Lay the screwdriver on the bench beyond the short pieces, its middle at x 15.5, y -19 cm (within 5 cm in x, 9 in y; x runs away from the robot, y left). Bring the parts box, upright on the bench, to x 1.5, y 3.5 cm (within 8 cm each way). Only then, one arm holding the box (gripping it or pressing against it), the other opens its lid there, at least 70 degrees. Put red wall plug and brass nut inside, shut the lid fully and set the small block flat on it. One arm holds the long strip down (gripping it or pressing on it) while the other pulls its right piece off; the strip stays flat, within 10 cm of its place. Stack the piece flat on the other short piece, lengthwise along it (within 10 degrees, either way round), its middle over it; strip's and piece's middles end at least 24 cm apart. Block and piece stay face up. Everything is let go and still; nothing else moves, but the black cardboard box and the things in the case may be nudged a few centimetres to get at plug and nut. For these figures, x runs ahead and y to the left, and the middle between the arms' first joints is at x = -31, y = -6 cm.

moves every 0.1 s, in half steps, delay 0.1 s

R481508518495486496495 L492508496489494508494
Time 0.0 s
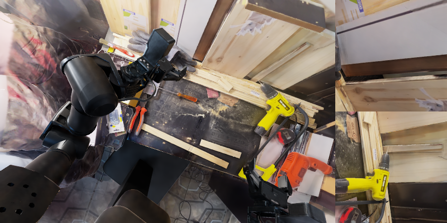C590 R581626212538557573588502452107e528622113 L507629299558559556570500428107e424623226

R464518536489470495495 L483516493478486518494
R457522543486464495492 L486506501477482516490
R460520544487466492494 L471516504475480523493e507472571
R457520546487464492492e594484514 L468518501470478527490e501470573
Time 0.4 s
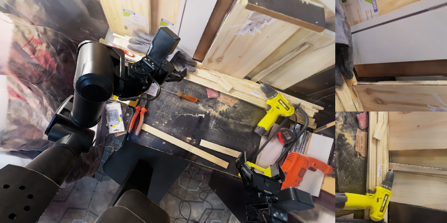C590 R574629218525561575595497470100e538621114 L505632297548570552574498433099e427621233

R458520545487464492494e597480522 L468522496467478529493e455446594
R469518542487466492492 L467526495465478530489e412412617
R461518545487466492494 L463532497469480532492e408390618
R461518545489466491492 L468528496478486531490
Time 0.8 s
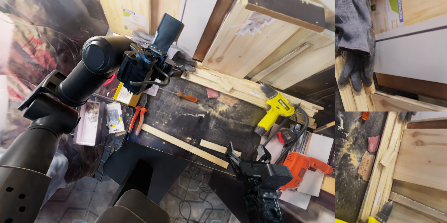C590 R564634227509568573600492496091e555618119 L501635295530587540584496446087e418610249

R460518544487464492494e583464551 L475522493479488525493
R463518544487464492492e582458556 L476518495478486524490e486410567
R469514547489466491494 L476516498478484524493e499414560
R464516546489466491492 L476518500480484524490
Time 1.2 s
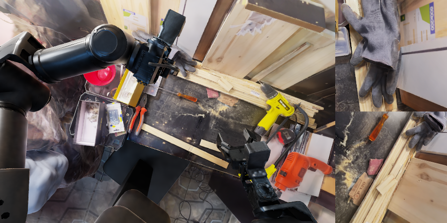C590 R555639236493574566597489522081e570611129 L496640293510597524590502456075e412592265

R465516547489466491494 L476520498479486522493
R464516546489466491492 L473528493480486520490
R467516546489466491494e547442579 L468534493481484521493
R465516547489464491492e540438582 L466544490488492514495e501476512
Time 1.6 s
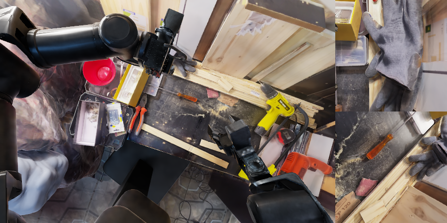C590 R546643244481581556588488547072e580603144 L491645290493600508593509465064e414582271

R469514547490466490494 L465550493499498506500
R465514547490466490491 L475532493
R461516548489466491494 L491510491
R462516547489466491492 Le503478510
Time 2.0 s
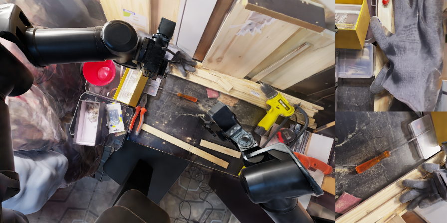C590 R537647253472586542572490568062e584593160 L485653289489599505594512467061e413579272

R462516547489466491494 Le504474512
R462518547489466491492 L498498504
R462518547490466493494
R464524546490466493492
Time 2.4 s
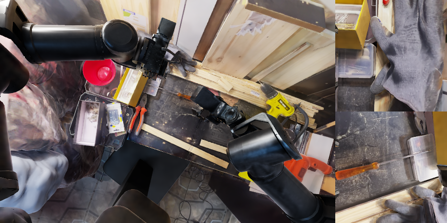C590 R528651261467590526552494585053e581585177 L485653289489599505594512467061e413576273

R466528545489466491494 Le504478509
R480518527493482493500 Le505474511
R487522519496490495500 L498496504
R487534517496488498500
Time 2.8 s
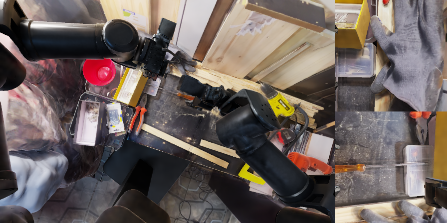C590 R522656268466593514535498594047e573580189 L486653289489599505594512467061e413574274

R485536513496488498500
R492520506496494498500
R496520501 Le504478509
R498522501 Le504476509
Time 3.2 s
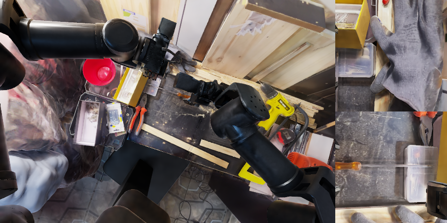C590 R520661270467594510529500596047e568581192 L486653289489599504594512467061e413574274

R499524498 L498498504
R499520498
R499516498
R500514500
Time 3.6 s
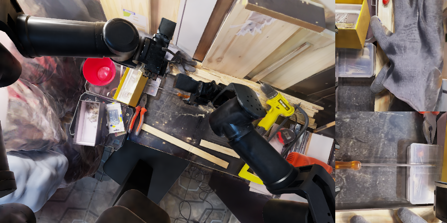C590 R520665270467594510529500596047e567583193 L486652289489599505594512467061e414571275

R498514501
R497516500 Le505480506
R499512498 Le506480508
R499508498 L498498504
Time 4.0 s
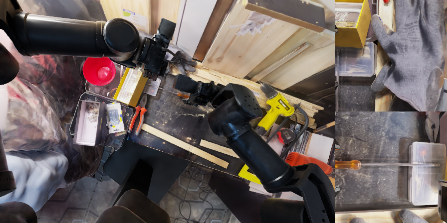C590 R520667271467594510529500596047e566584193 L486653289489599504594512467061e414570276

Re496510495
Re496510495
hold
hold
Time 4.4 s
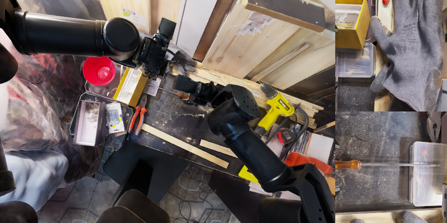C590 R520668271467594510529500596047e565585192 L486652289489599505594512467061e414569276

hold
hold
hold
hold
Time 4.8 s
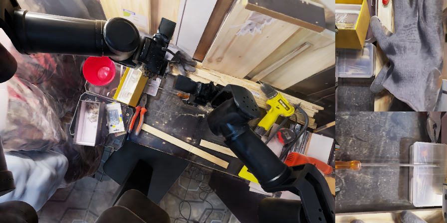C590 R520668271467594510529500596047e565585192 L486652289489599505594512467061e414568276

hold
R502504499
R500508497
R500510497
R502512496
R502514496
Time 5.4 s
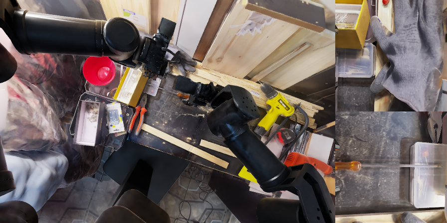C590 R520669270467594510529500596047e565586192 L486652289489599505594512467061e414568276

R502514496
R502514496500502500500
R502512496
R502512496
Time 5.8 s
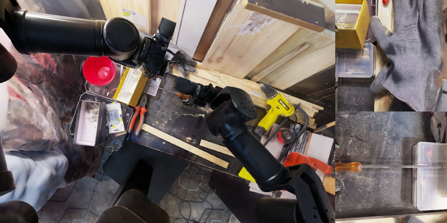C590 R520672269467594510530500595047e565587191 L486652289489599505594512467061e414568276

R503512498
R503514498
R502514499
R500514500
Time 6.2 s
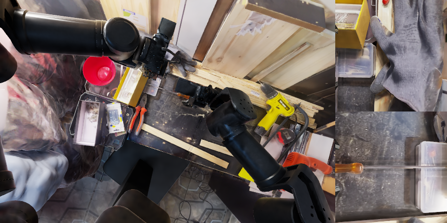C590 R521674269467594510530500595047e564588191 L486652289489599505594512467061e414568276

R500514500
R502512499
R500512497e494514495
R500514500e493516493
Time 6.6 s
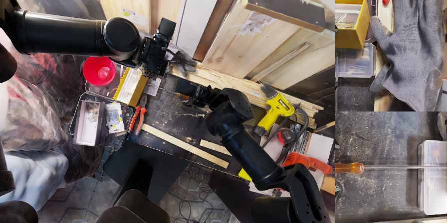C590 R521676269467594510530500595047e563589191 L486652289489599505594512467061e414568276

R496512498
R497510500
R500510500
R500510500
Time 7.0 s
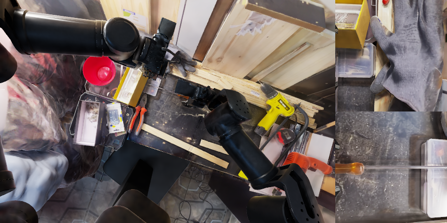C590 R521678269467594510530500595047e562591190 L486652289489599505594512467061e414568276

R500512500
R500500500
R500500500
hold
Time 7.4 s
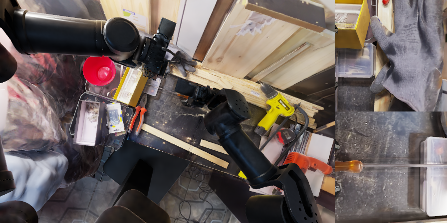C590 R520679270467594510530500595047e561591191 L486652289489599505594512467061e414568276

hold
R502496499
R502490499
R502490499501500502461
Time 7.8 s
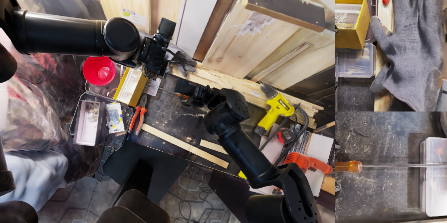C590 R520678270467594510530500595047e561591191 L486652289489599505594512467061e414568276

R503496500503500500461
R504500502502500499474
R503500500500500500492
R503500500500500500492
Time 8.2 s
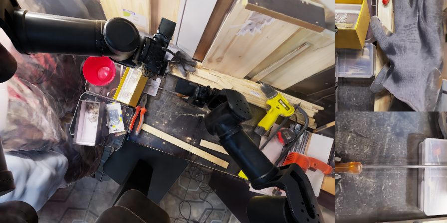C590 R520677270466594511530500595016e562591190 L486652289489599505594512467061e414568276

R500500500500500500492
R500500500
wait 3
R508470497
R515442494
R519436499
R536462492502502499490
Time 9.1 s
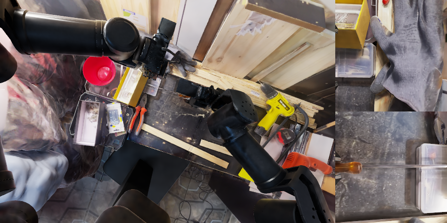C590 R522671268466594510530500595016e566589189 L486652289489599505594512467061e414568276

R552484480
R566496472498502497490 L497510475498502497485e493490500
R565498473 L492518451495506494485e482492496
R563498474500502497490 L485522442496508495476
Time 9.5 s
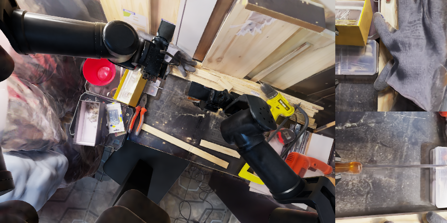C590 R532668264467594510531500595016e574586184 L486654286491600504594509466052e413568276

R565500473 L487524441498506494483
R563500472499502498490 L487526438495508494475
R563500472498504497490 L486526436495508494483
R565498473 L487528441496506495480
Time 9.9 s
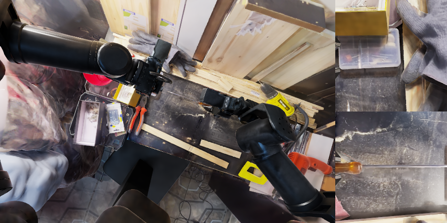C590 R544668259469594510532501595016e581584177 L484658274497600502592504461024e409569274

R562498473e526500461 L486530439496508495487
R565500473500502497490e525500460 L490542458498506497487
R561502471 L492554476497502500494
R561500471499504498490 L496538491
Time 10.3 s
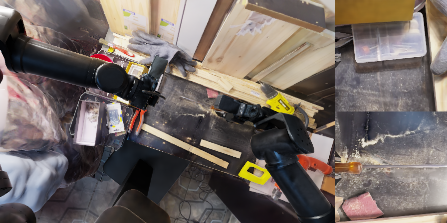C590 R557667253470595510533500594016e586583170 L482665265501600501590500457000e407571273

R563498472 L495514496
R562498473
R565498473500502497490
R568502471499504496490
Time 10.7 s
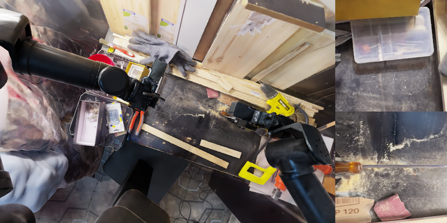C590 R569667248471595510534500594016e590581164 L481668264500600500590500457000e407573272

R566506472
R549528479
R534548485499504498490
R512550489
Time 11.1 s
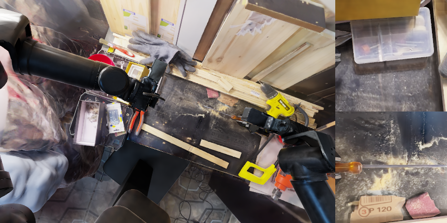C590 R580671243473596511536499593016e592581160 L481668264500600500590500457000e407573272

R499542496
R496522501500498500525
R496508498500498500525
R498502501500500500519
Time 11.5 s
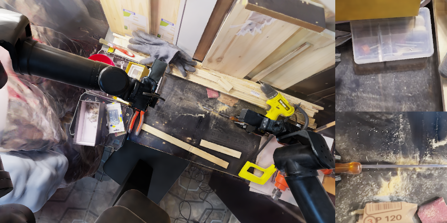C590 R581677242473596510536500593028e590584161 L481668264500600500590500457000e407573272

R500502500500500500505
hold
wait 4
R504480499
R509464496
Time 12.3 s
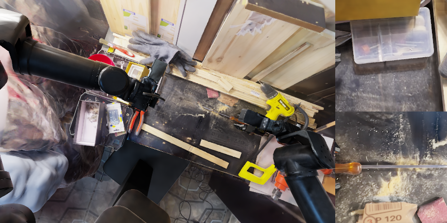C590 R581677242473596510536500593040e590583161 L481668264500600500590500457000e407573272

R515458497
R512474499
R508478501e503500490
R507478500e503500490
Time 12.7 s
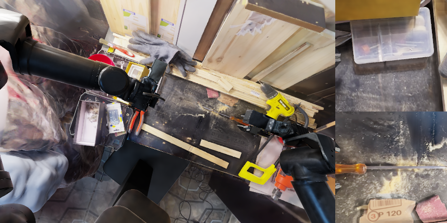C590 R583671242473596510536500593040e592581159 L481668264500600500590500457000e407573272

R506480498
R505484496
R506484498
R506484501
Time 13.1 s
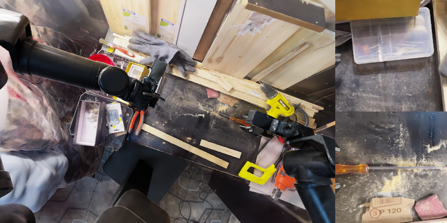C590 R583668241473596510536500593040e593581157 L481668264500600500590500457000e407573272

R507484500
R507482500
R504486499
R503492500
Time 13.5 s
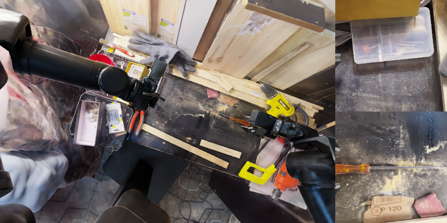C590 R584666241473596510536500593040e594580156 L481668264500600500590500457000e407573272

R503496500
R503496500
R503496500
hold
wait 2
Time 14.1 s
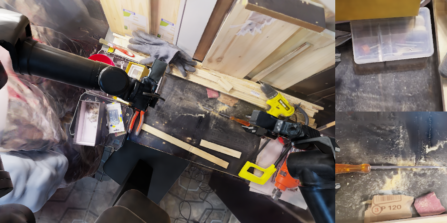C590 R584665241473596510536500593040e594579156 L481668264500600500590500457000e408573272

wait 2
L501522502
L502546503
L499544506
L499530508
L503514515
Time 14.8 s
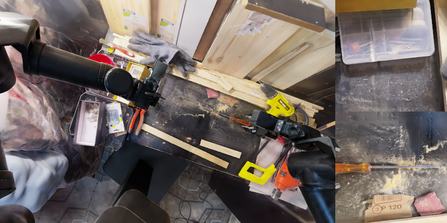C590 R585665241473596510536500593040e594579156 L482675265500600501591500458000e410575273

L506504518
L514500509500488500500
L524498500499476498500
L531498495500474497500
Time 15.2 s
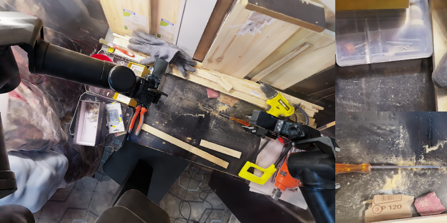C590 R585665241473596510536500593040e594579156 L484677267500600500593500463000e412577273

L531496495502474499500
L529496496502474499500
L530496498502476499500
L530498498500476500500
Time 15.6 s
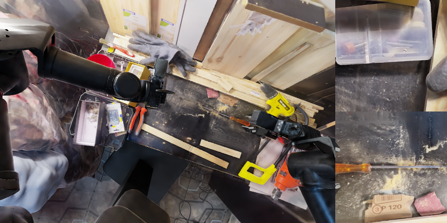C590 R585665241473596510536500593040e594579156 L489677266500600500598500482000e415580273

L532496499499474498500e511524492
L519490489500486497514e501518492
L508484477502496499508
L492470499504498505540
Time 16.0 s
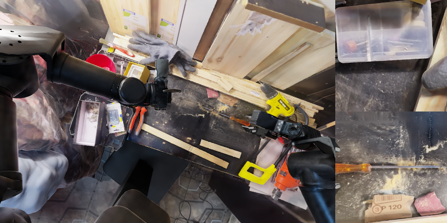C590 R585665241473596510536500593040e594579156 L494676265500600501600500496006e416583272

L480462527507496510540
L484474539509494509540
L491492526505496504540
L490502520505498504533
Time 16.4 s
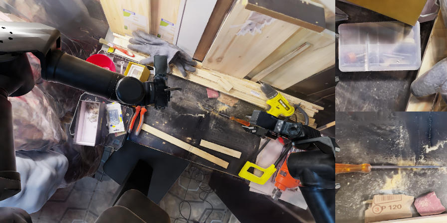C590 R585665241473596510536500593040e594579156 L491671268494600505600506498056e415581272

L491502519505498504519
L491502514502498503507
L492502513502498503500
L492504513502498503500
